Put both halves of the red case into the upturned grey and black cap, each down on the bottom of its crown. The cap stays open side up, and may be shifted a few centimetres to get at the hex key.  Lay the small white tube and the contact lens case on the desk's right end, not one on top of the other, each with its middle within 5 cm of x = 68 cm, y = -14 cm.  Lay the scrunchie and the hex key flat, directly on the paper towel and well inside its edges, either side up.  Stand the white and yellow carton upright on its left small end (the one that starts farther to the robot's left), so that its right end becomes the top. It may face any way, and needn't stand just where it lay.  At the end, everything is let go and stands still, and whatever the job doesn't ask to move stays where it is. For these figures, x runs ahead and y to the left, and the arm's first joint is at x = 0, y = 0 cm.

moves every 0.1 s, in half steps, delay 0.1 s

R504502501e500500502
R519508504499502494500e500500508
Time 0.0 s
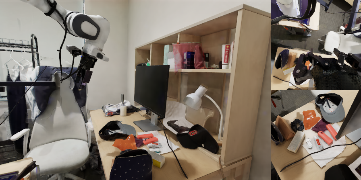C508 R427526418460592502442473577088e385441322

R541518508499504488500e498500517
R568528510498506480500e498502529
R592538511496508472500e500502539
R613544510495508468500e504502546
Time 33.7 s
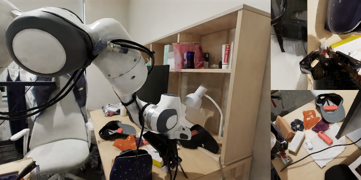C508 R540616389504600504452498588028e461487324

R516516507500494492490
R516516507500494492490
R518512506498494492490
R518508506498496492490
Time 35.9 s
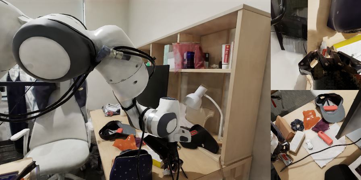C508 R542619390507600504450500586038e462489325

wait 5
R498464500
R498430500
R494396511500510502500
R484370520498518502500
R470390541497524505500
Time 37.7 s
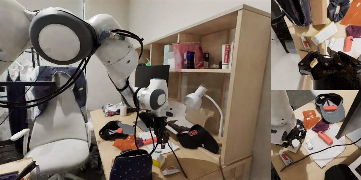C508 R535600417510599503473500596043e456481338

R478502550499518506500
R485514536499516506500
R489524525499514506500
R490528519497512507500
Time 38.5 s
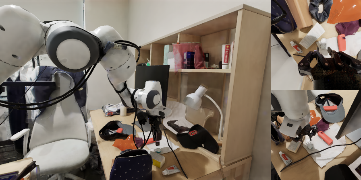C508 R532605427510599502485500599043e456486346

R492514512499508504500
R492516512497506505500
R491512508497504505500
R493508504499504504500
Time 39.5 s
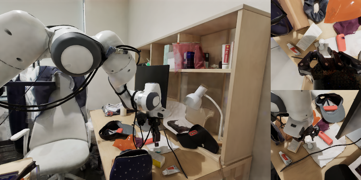C508 R531607429510600501489500599043e457488348

R496500499
hold
hold
hold
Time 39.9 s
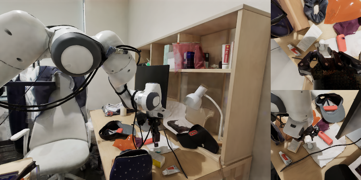C508 R531607429508600501490500599043e457488348

hold
hold
hold
hold
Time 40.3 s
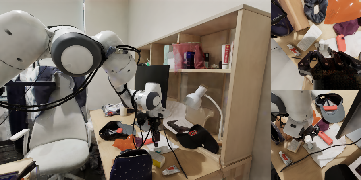C508 R531607429508600501489500599043e457488348

R500520502500494500500
R503536503498490500500
R503540503500490500500
R505542503500492500500
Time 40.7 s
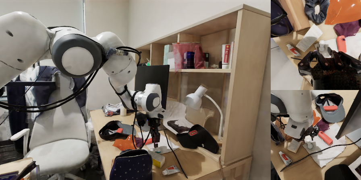C508 R530610429507600501485500599043e457489348

R509538504
R511532504
R513526503
R511524504501498494500
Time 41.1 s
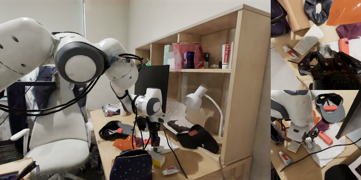C508 R530615429505600501484500599043e459493349

R513522503501498494500
R513522503501498494500
R513520505501498494500
R513514505502498491500
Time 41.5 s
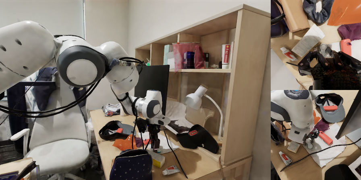C508 R530618429504600500484500599043e459495350

R513508503502498491500
R513504503503498493500
R511502502501500494500
R511502502501500494500
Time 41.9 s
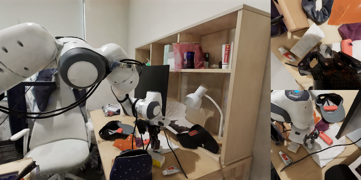C508 R530619430505600501483500599043e459496350

R508502500
R504502501
hold
hold
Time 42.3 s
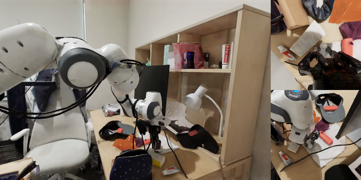C508 R531619430507600501482500598043e459496350

hold
hold
hold
hold
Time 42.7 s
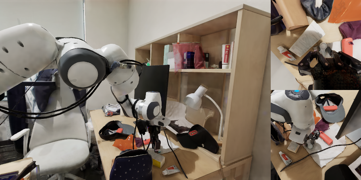C508 R531620430508600501483500599043e459496350

hold
hold
R500500498500500500460
R500500498500500500460
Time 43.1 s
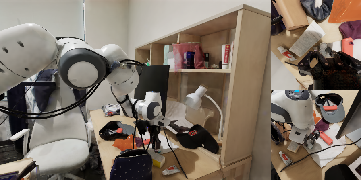C508 R531620430508600501484500599040e459496350

R500500498500500500460
R498500498500500500469
R498500498500500500469
R498500498500500500469
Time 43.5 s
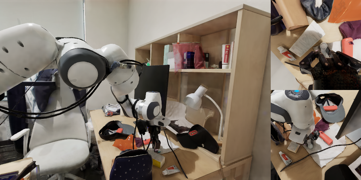C508 R531619430508600501484500599031e459495350

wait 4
R500458498
R500416498
R507382476500492500490
R510362451498486502490
R511392418497480505490
R511428399497480507490
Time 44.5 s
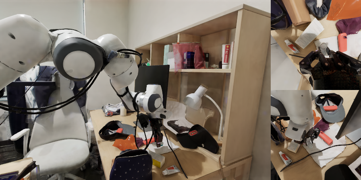C508 R536604427511599502480500598031e458489346

R510464394498478509490
R501486418500482508490
R502490426502482508490
R508488431504482507490
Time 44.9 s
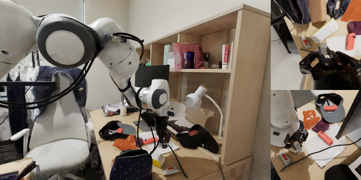C508 R539602413510599500474502597031e457483338

R514484423503482505490
R513482438505484505490
R515480435505484503490
R514480433505482503490
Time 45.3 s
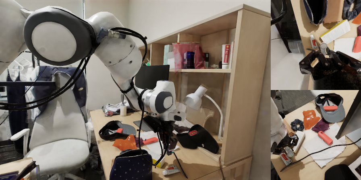C508 R543602401509600500468502595031e458482332

R518482424505482503490
R514480440505484503490
R516494439505482503490
R516506439505480503490
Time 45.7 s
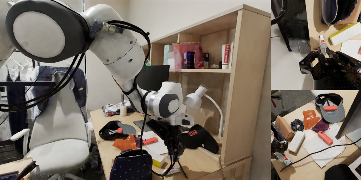C508 R547603388509600501462503593031e458481326

R519518435505478503490
R517514453505482503490
R513532475505486503490
R508544498507488503490
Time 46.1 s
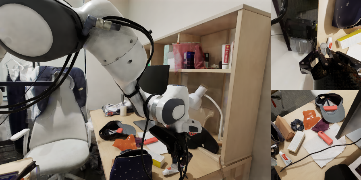C508 R549605378508600501456502590031e458481321

R506552511506488501490
R509552514504490501490
R511544512502490500490
R515534511502490500490
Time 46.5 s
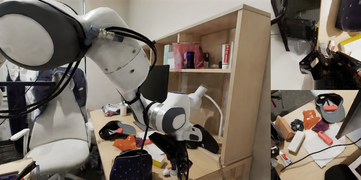C508 R547613379506600503454500589031e460485321

R521524510502492498490
R523520509502492498490
R524512509502494498490
R524512509502494498490
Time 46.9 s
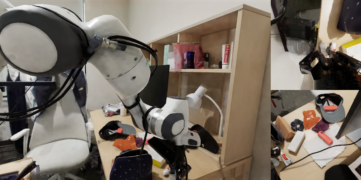C508 R546617379506600503453501588031e461487321

R524514509502494500490
R524516509502494500490
R523514509502494500490
R523510509502494498490
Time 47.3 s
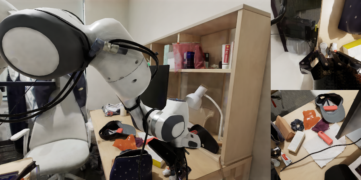C508 R546619379506600503453500588031e462488321

R523504509502494498490
R523502509502494498490
R523500509
R522500508
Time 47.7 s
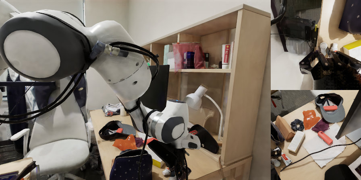C508 R547619379506600503452500588031e462489321

R520500508
R513502505
R507502503
hold
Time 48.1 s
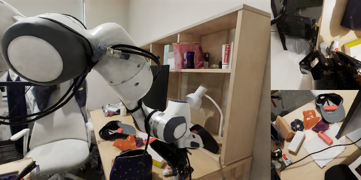C508 R550619380508600504450500587031e463490322

hold
R495498497
R495498497
R495498497
R496496499
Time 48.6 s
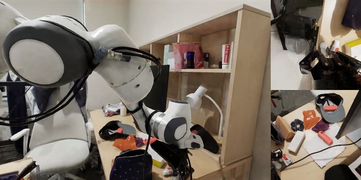C508 R550620380507600504450500587031e463491322

R496496499
R496496499
R496496499
R496496499
R496496499
R496496499
R496496499
R496496501
R496496501
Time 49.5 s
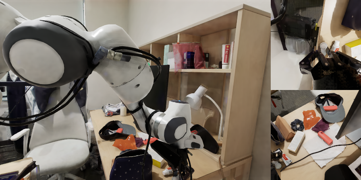C508 R550620380507600504450500587031e463491322

R498496500
hold
hold
hold
hold
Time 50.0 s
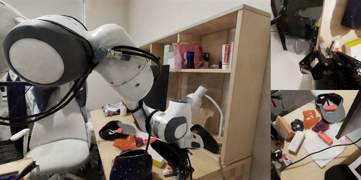C508 R550619380507600504450500587031e463491322

R496502499
hold
hold
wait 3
R502500500502500500514
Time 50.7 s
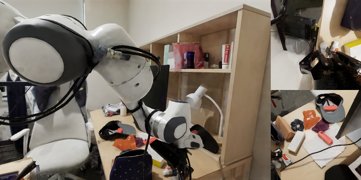C508 R549619380507600504450500587031e463490322

R502500500502500500510
R502500500502500500510
hold
hold
